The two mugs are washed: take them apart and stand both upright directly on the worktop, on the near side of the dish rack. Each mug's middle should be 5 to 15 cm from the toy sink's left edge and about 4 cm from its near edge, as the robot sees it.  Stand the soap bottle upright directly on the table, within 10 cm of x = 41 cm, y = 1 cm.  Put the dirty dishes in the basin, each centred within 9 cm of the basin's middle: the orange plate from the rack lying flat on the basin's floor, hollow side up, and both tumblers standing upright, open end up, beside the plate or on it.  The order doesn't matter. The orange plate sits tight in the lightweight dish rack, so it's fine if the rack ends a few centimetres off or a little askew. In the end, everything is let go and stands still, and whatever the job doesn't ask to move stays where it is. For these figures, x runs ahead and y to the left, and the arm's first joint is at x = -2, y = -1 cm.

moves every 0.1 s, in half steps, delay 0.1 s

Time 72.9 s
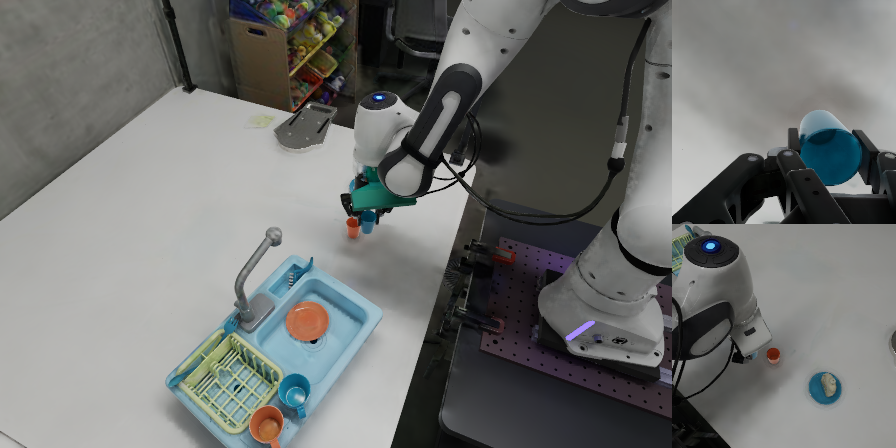C549 R522692417500600500401500487042e583535385

R498502502
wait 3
R498478494
R496452486
R491436464500504500490
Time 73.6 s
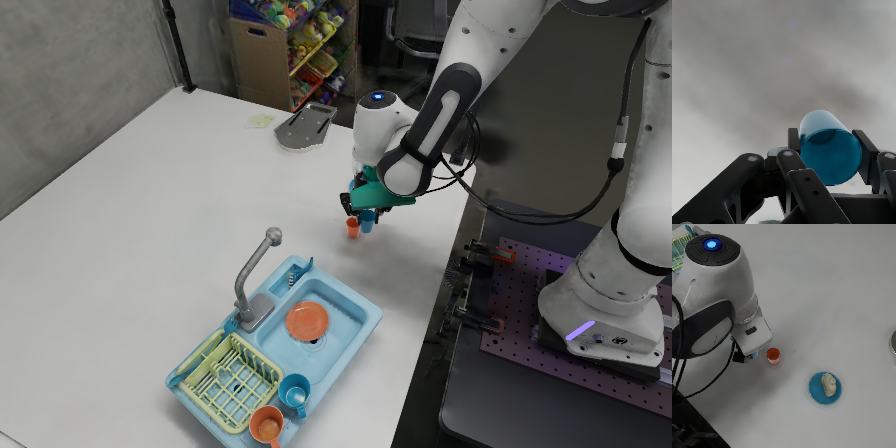C549 R521691417500600500401500487042e583535385

R489426446500508500490
R491434424502510500490
R496450408502514500490
R496468398502516500490
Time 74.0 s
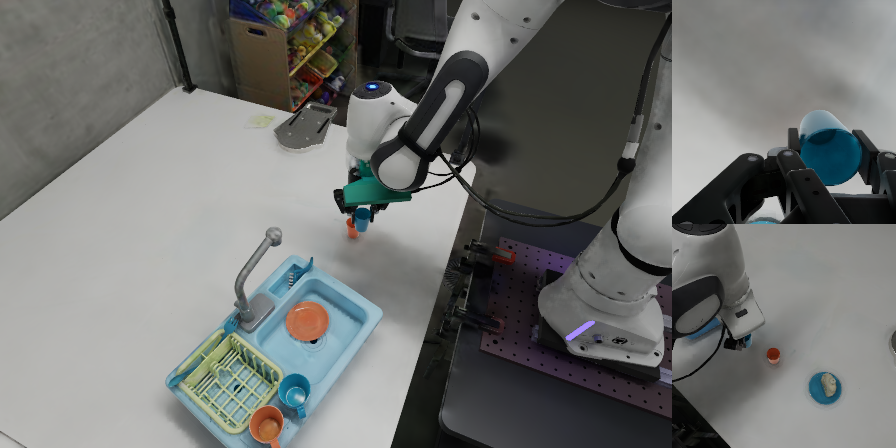C549 R517683410500600499401500489042e586531380

R496480396502518500490
R494488398502520500490
R492490400504520500490
R488492402504520500490
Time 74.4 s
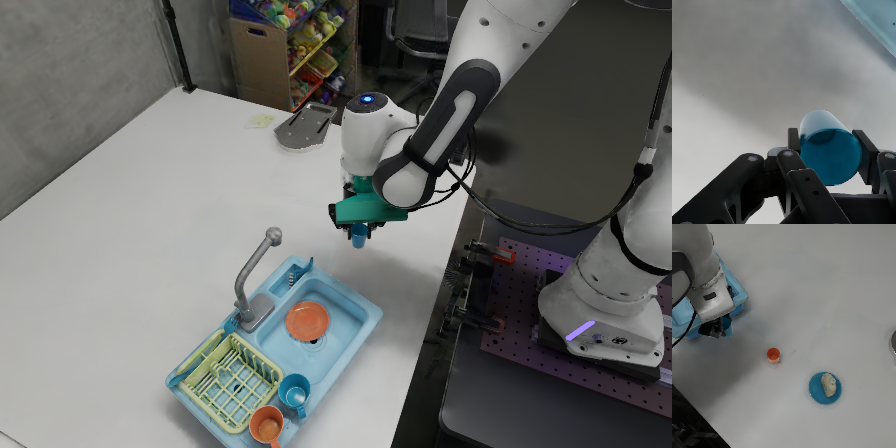C549 R515681397501600498400500494042e586528374

R484492404504520502490
R480492408504518502490
R476494410504518502490
R469494411504520504490
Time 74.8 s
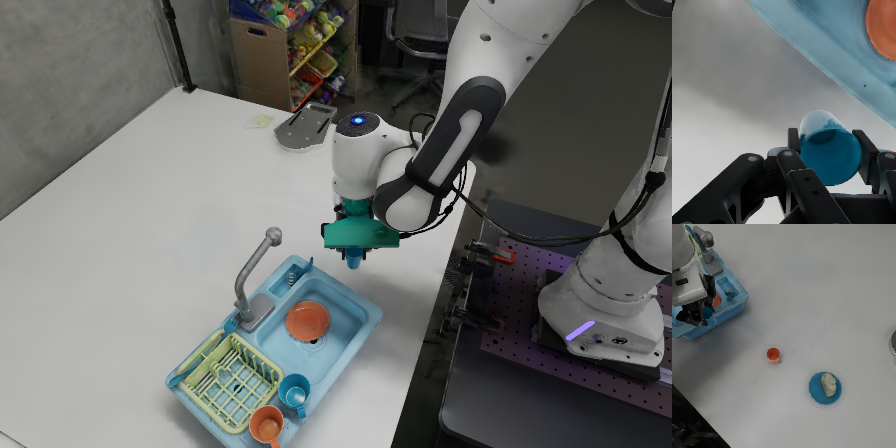C549 R512681383502600499400502500042e584528369

R463496413504520504490
R455496415502520504490
R449498419502518502490
R443502421502518502490
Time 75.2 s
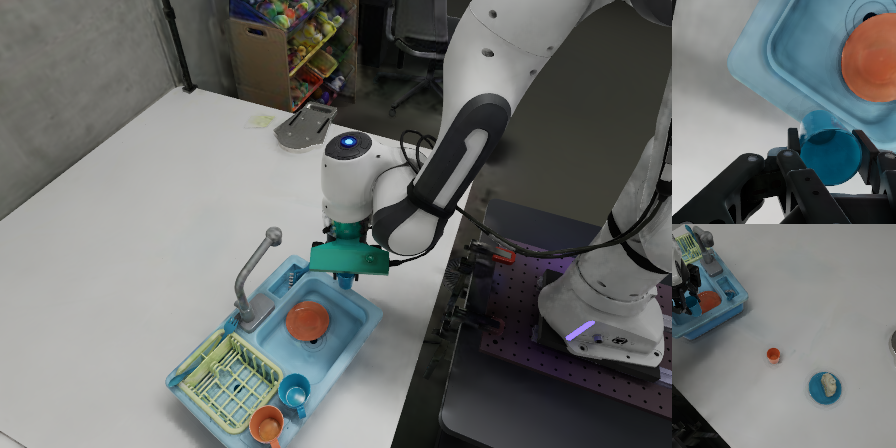C549 R507681369501600499400501507042e582528364

R439508421502518500490
R435512423502520500490
R431514427502520500490
R429516433502520498490
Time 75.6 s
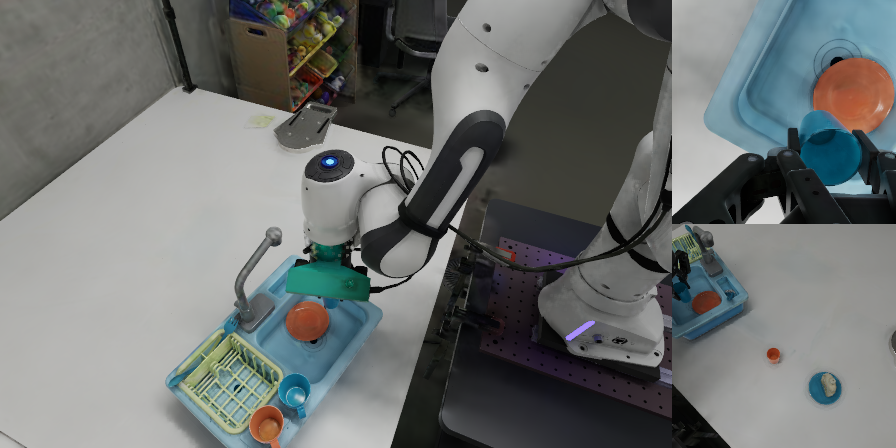C549 R498680355500600499401500515042e577530359

R427520437502518498490
R427532441502518498490
R427542441502518500490
R435562449504518500490
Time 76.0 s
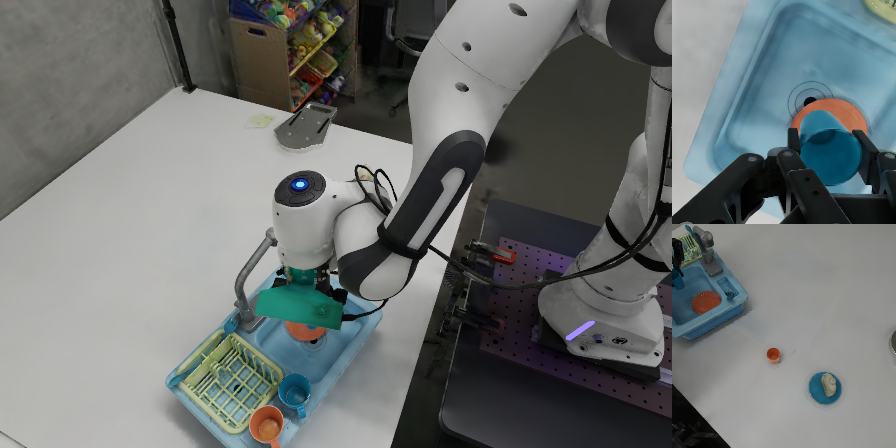C549 R489681344500600498402500521042e571534356

R443574455504518500490
R458564473504514498490
R466566487504512500490
R474562498506508502490
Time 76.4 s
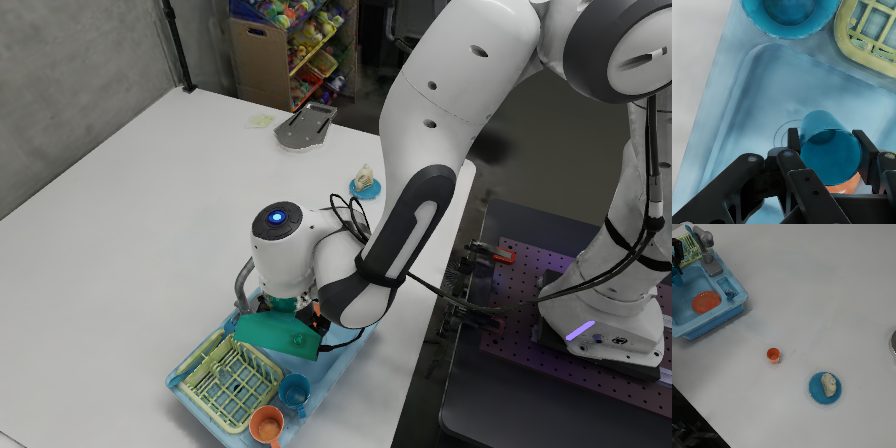C549 R483688337501600498403502526042e564540354

R478560502506508502490
R478552502506506504490
R480546500506506506490
R482540502506504506490
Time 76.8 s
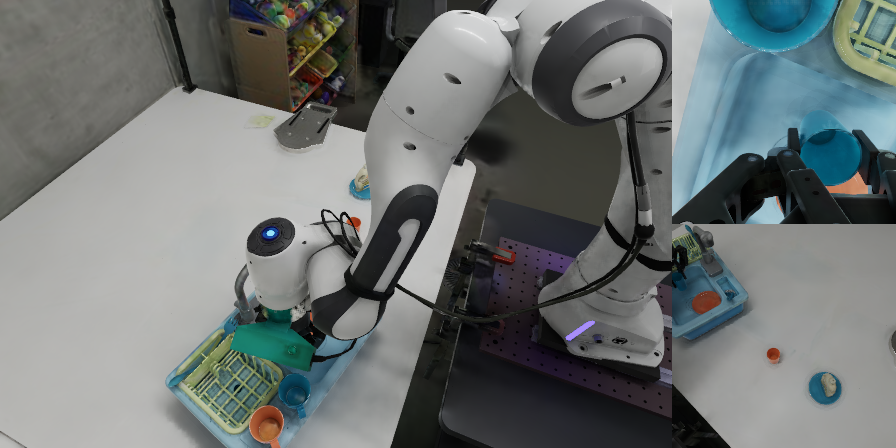C549 R482696336503600498404503529042e559546353

R484534504506504506490
R486532506506502506490
R486530506506502506490
R486528506506502506490
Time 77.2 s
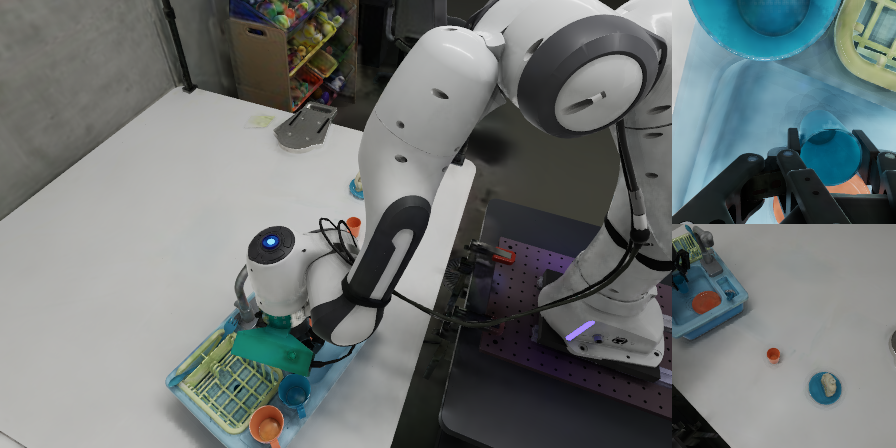C549 R481700336503600497404503529042e557549352

R486528506506502506490
R486522506506502506490
R486516506506502506490
R486512506506502506490
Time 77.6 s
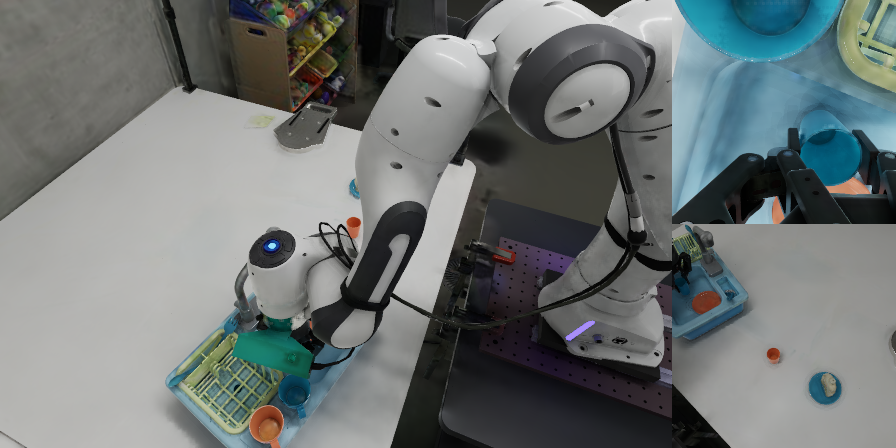C549 R481702336503600497404503529042e555551352

R486508506506502506490
R490508504506502504490
R494506502
R498502500
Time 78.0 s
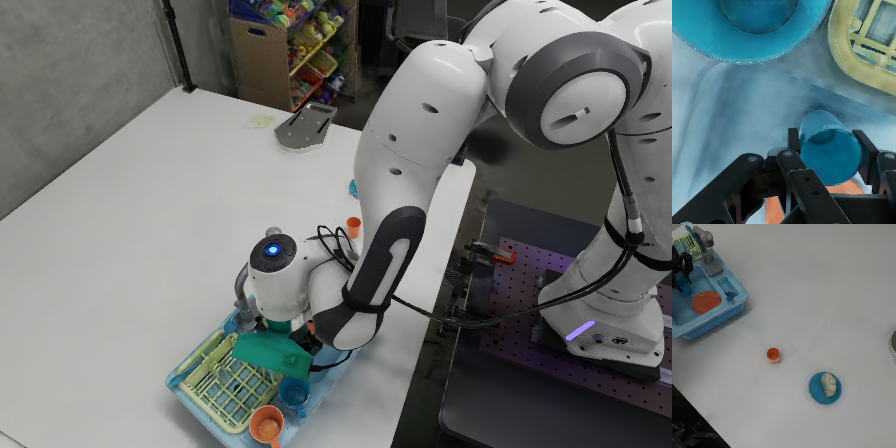C549 R480703337501600499404501530042e555552352

hold
hold
hold
hold
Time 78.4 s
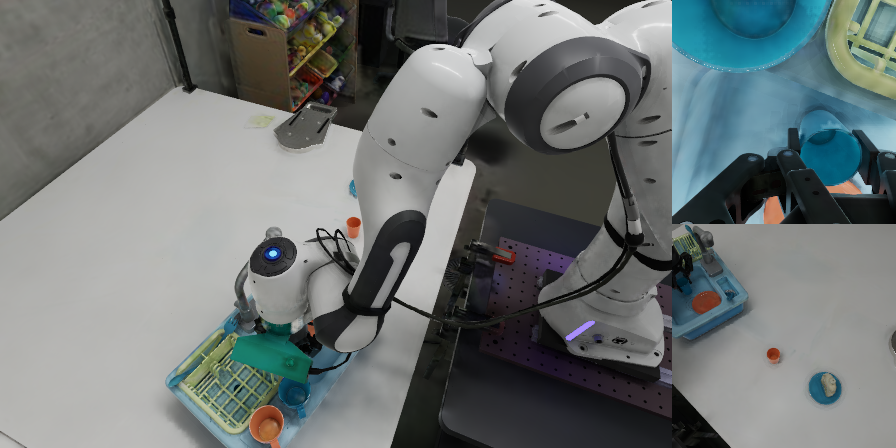C549 R479704337500600500405500530042e554552351

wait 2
R502498500500500500525
R502498500500500500525
R502498500500500500525
R502496500500500500517
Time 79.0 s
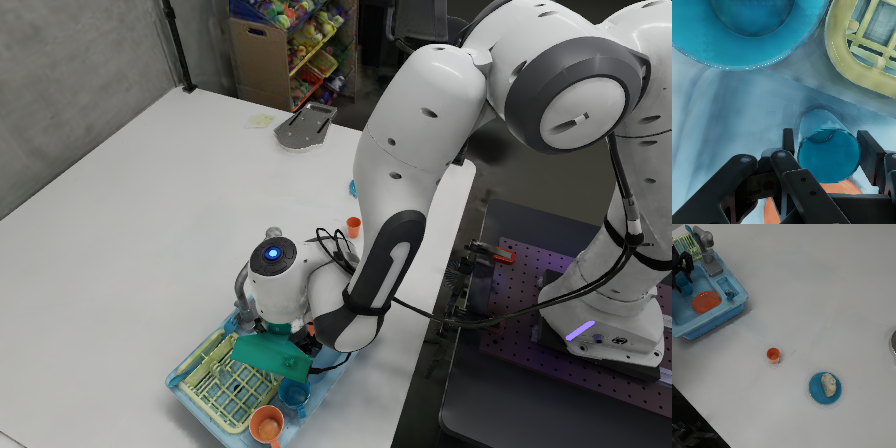C549 R479704337500600500405500530053e554552351

R502494500500500500508
R502490500
R502464500
R502436500
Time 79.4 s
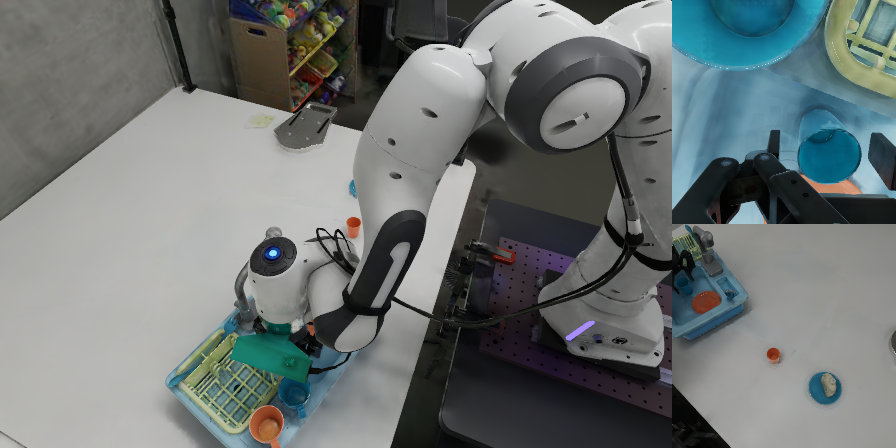C549 R479704337500600500405500530066e554552351

R514416514
R532406527500498496500
R555420547498492496500
R571436561496486494500
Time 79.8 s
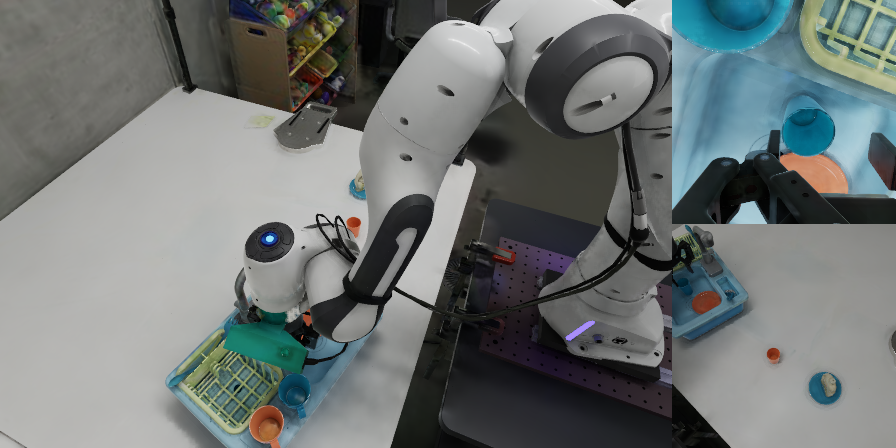C549 R478695339498600502405497530066e558547352

R581458573496480494500
R585472575496478494500
R583482573496476496500
R579486569496474498500
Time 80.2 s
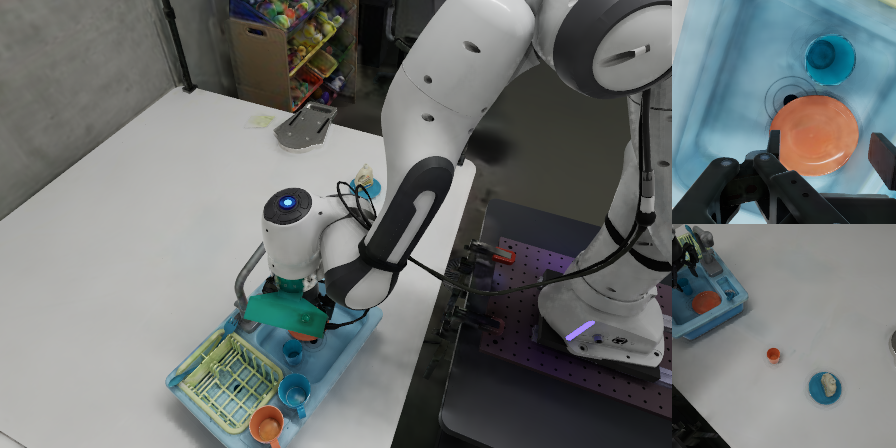C549 R486689351500600502403499524066e565540357

R575488569496474500500
R571488571496472500500
R567488575496472500500
R563488577498472500500
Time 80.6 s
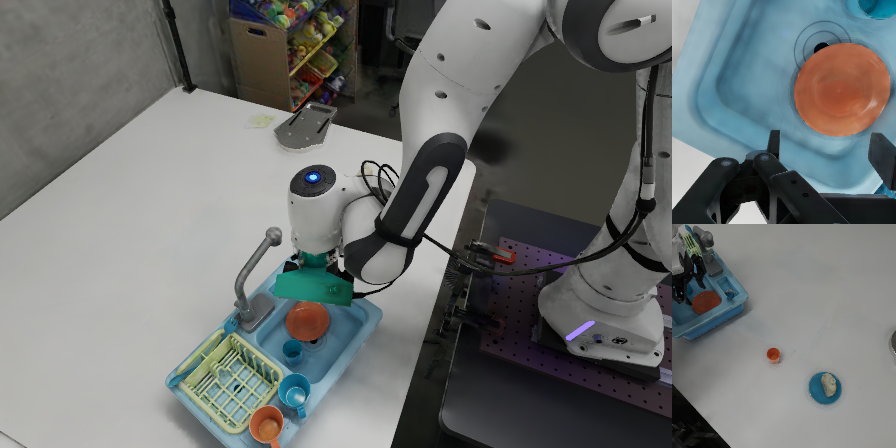C549 R495689363500600501401500514066e569537362

R557488579498472500500
R553488579498472500500
R549490581498472502500
R545490581498474502500
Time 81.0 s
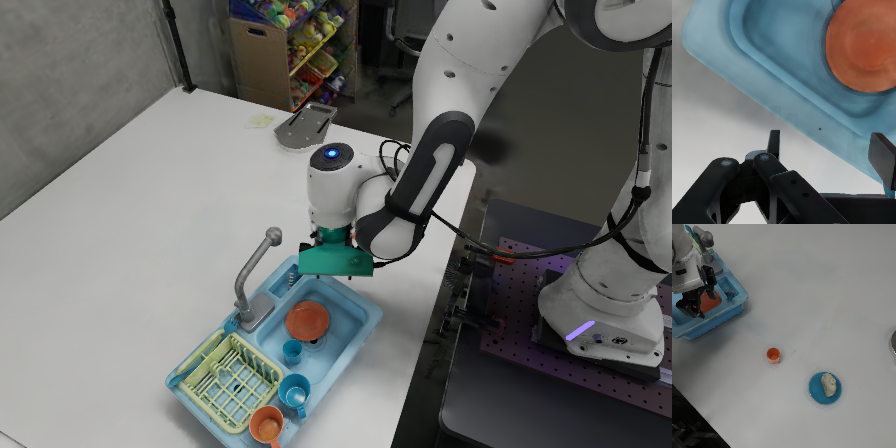C549 R501689376501600501400501503066e573535368

R543492583498474502500
R539492583498472500500
R533492583498472500500
R529492582498472500500
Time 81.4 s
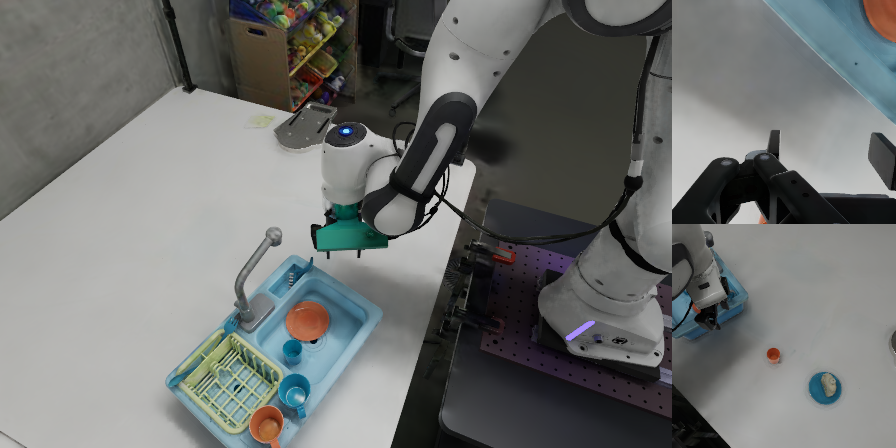C549 R507689390500600501400500493066e576534373

R523492584496472500500
R519492588496472500500
R514494590496472500500
R514498590496472498500
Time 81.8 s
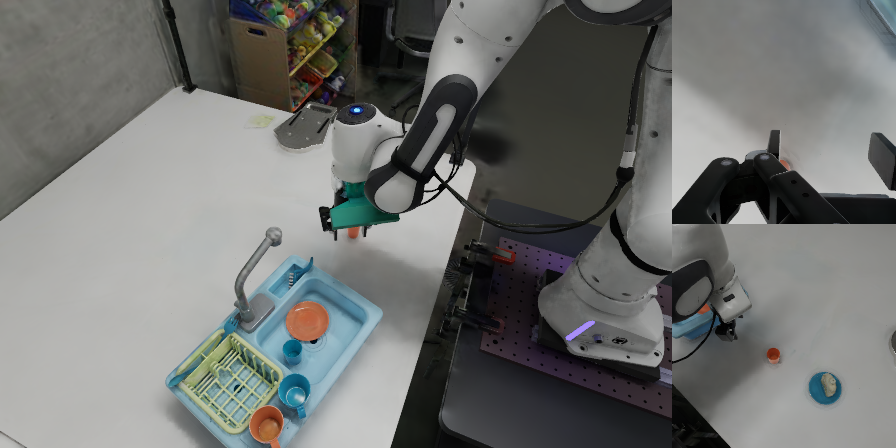C549 R510688404499600501402499482066e580534379

R513506588496472498500
R509514584496474496500
R505516558496478496500
R501524548496482496500
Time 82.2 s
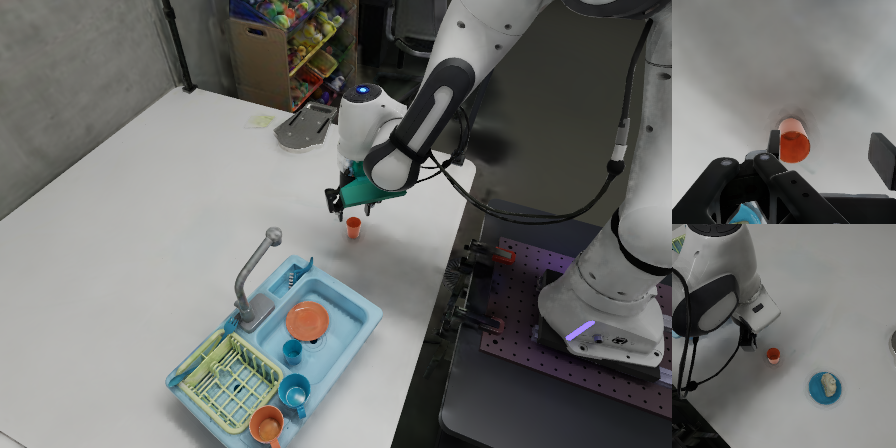C549 R513687418499600502404500472066e582536384

R501528540496484498500
R501528540496484498500
R503526538496486498500
R501528530496488498500
